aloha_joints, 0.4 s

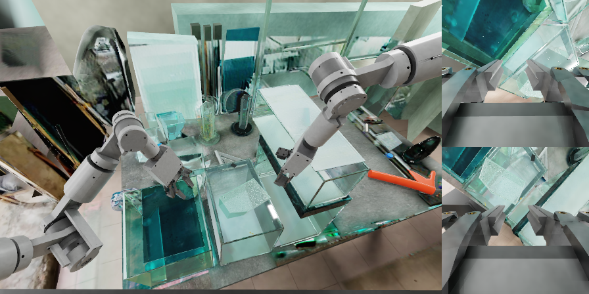R joints 13 63 -11 -108 83 72 43, 492 -197 519, 24 6 -97, 83 -53 17, 39. L joints 49 100 -68 -92 -27 110 -116, 514 121 397, 3 -32 -95, 85 -49 19, 40. Torso joints 176. Base. Camera 104 -2 1062, 68 0 -73, 0 -100 1
[0.851, 1.747, -1.191, -1.601, -0.478, 1.925, -2.022, 0.54, 0.227, 1.103, -0.199, -1.878, 1.457, 1.250, 0.752, 0.52, 0.176, 0.000, 0.000, 0.000]

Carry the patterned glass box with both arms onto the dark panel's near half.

[0.862, 1.834, -1.095, -1.484, -0.388, 1.723, -2.293, 0.55, 0.036, 1.136, -0.328, -1.842, 1.162, 1.067, 0.649, 0.55, 0.176, 0.000, 0.000, 0.000]
